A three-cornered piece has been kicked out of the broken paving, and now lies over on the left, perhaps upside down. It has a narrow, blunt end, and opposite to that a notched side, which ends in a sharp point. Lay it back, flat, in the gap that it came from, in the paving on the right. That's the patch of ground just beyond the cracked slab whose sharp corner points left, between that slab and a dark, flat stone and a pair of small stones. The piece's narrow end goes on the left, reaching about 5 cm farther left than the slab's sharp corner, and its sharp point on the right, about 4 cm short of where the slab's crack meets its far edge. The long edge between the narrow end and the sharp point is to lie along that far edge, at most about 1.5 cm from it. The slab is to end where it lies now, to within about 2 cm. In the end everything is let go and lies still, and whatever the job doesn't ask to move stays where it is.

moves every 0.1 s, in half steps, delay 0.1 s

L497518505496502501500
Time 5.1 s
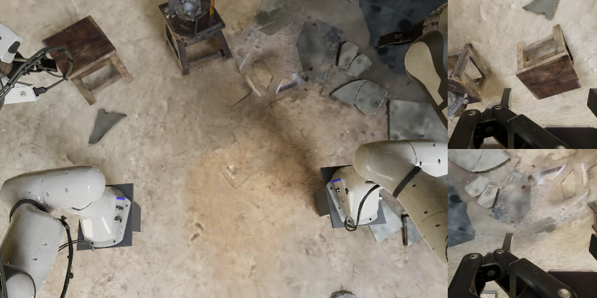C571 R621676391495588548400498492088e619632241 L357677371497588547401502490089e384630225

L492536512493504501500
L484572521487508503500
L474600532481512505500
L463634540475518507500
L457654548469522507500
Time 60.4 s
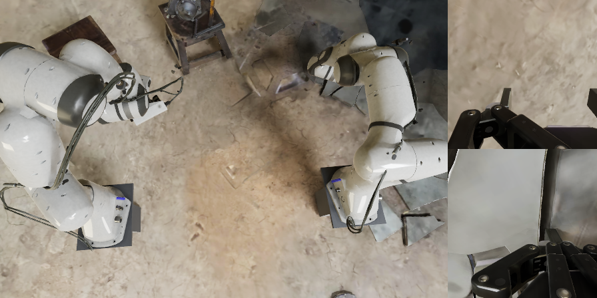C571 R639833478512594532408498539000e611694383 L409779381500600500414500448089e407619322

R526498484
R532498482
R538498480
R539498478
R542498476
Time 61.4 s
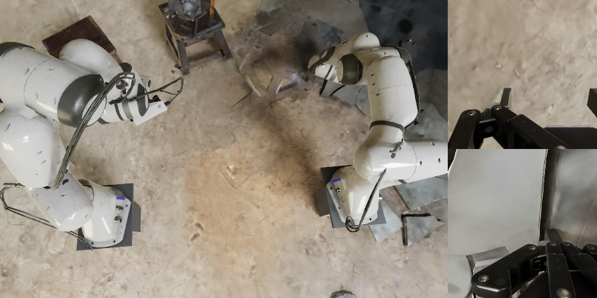C571 R639833479510594533408497538000e614694384 L409779381500600500414500448089e407619322

R547498475496502495500
R547498475496502495500
R547498475496502495500
R547498475496502495500
R551498471496502495500
R556498467496502495500
R561498463496502495500
R565498460496502495500
R568498457495502494500
R571498455495502494500
R569500454493502495500
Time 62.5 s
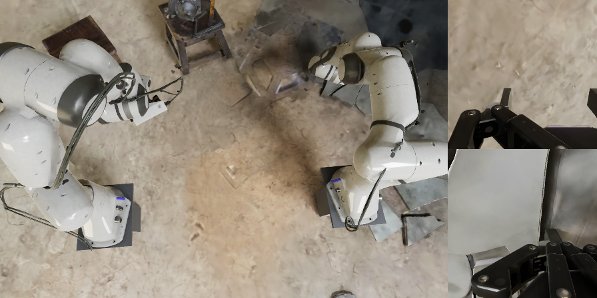C571 R639833478510593535407496538000e615693384 L409779381500600500414500448089e407619322

R567500456493504495500
R567502456492504494500
R567502456492504494500
R567502456492504494500
R567502456492504494500
R567502456492504494500
R567502456492504494500
R570502450492504494500
R575502446492504494500
R575502446492504494500
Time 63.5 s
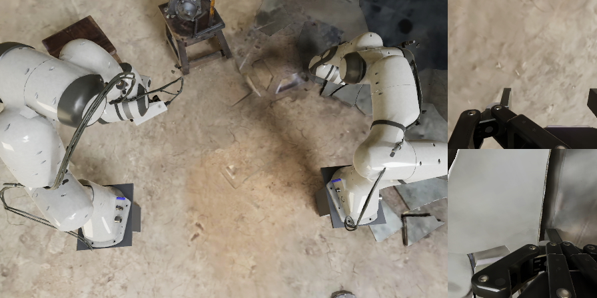C571 R639833478509593536407495537000e616693384 L409779381500600500414500448089e407619322

R580502443492504494500
R584502439489504493500
R586502438489504493500
R589502435489504493500
R592502433489504493500
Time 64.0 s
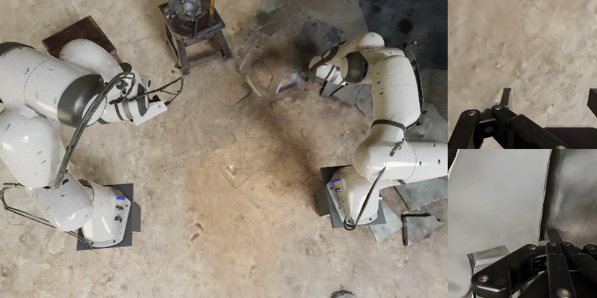C571 R639833478509593536407494537000e617693384 L409779381500600500414500448089e407619322

R592502433489506493500
R500500500500500500500
R500500500
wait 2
R499482498
R495462497
R489424483497504500540
R485390466496510501540
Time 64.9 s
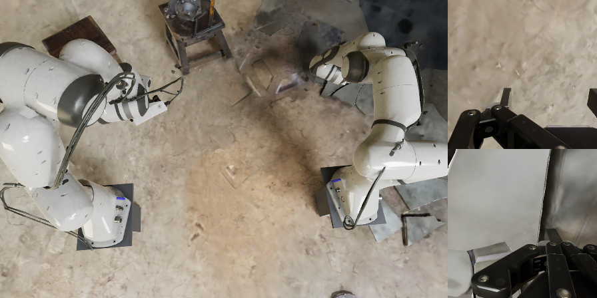C571 R640831480509592538407494537003e616689383 L409779381500600500414500448089e407619322

R482354434492522499540
R484328405487534500540
R488316375484542500540
R489314354483546501540
R493328343481546502540
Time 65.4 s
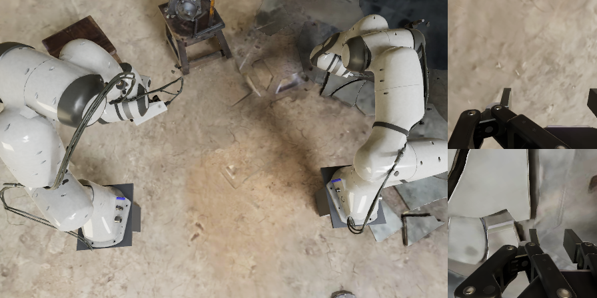C571 R638806474516592536413496549046e606667380 L409779381500600500414500448089e407619322

R496342340481544505540
R496370353484540505534
R496392366485536507525
R497420389488530507517
R495442409491526508508
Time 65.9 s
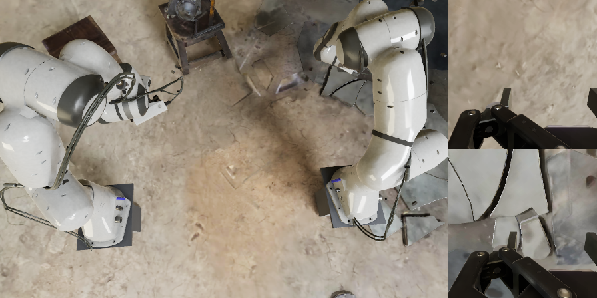C571 R638783457523594527423501564089e593645370 L409779381500600500414500448089e407619322

R496464431494520508500
R495478447494516508500
R496486457495512507500
R497488464495512507500
R495488468495510507500
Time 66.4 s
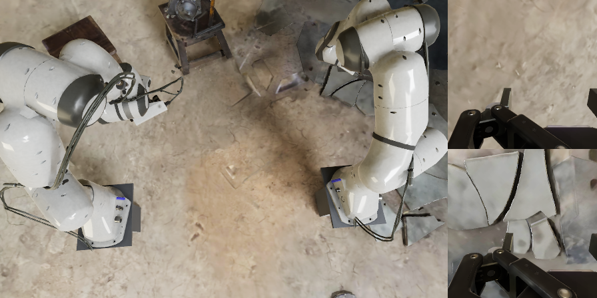C571 R638780452524594524426501567088e590640365 L409779381500600500414500448089e407619322

R493488469496510508500
R493488475498508507500
R493490482498506504500
R497492490
R499498496
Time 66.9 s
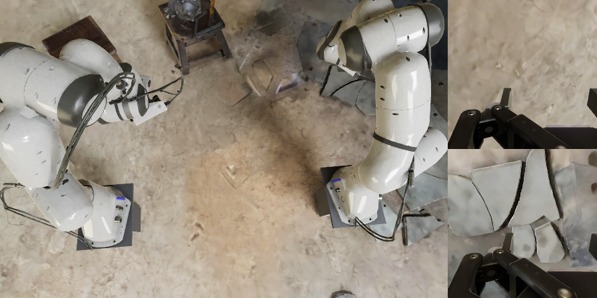C571 R637778448522595522429501570088e590638364 L409779381500600500414500448089e407619322

hold
R503504503
R503504503
R502504506
R502504506
R502504506
R502504506
R502504506
R502504506
R502504506
R502504506
R502502506
R502502506
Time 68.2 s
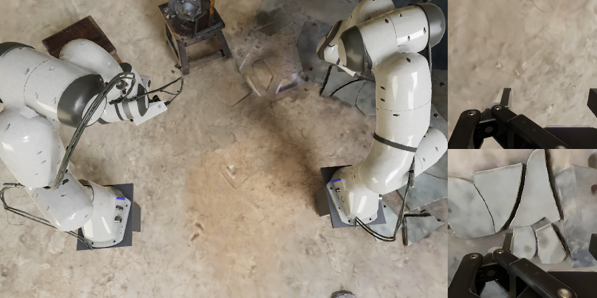C571 R637778448522595521429501571088e590637363 L409779381500600500414500448089e407619322

R501500504
hold
hold
hold
hold
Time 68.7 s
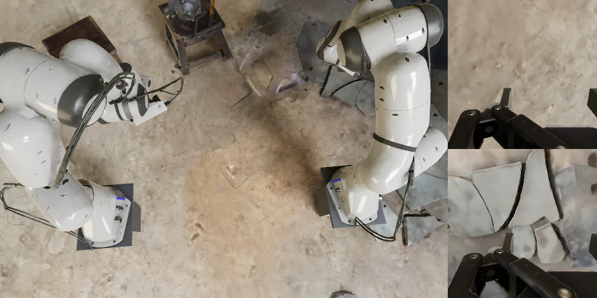C571 R637778449522595521429501570088e590638363 L409779381500600500414500448089e407619322

hold
hold
hold
hold
hold
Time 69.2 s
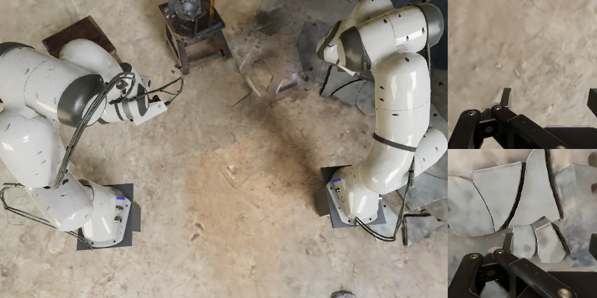C571 R637778449522595522429501571088e590638363 L409779381500600500414500448089e407619322

hold
hold
hold
hold
hold
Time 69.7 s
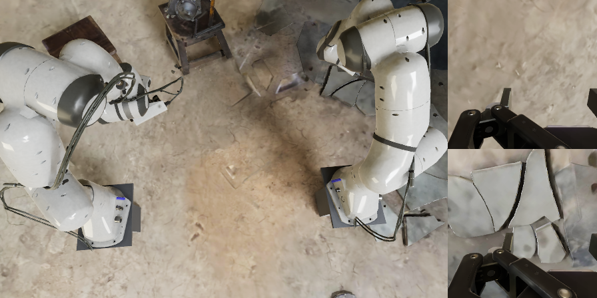C571 R637778449522595522429501571088e590638363 L409779381500600500414500448089e407619322

done
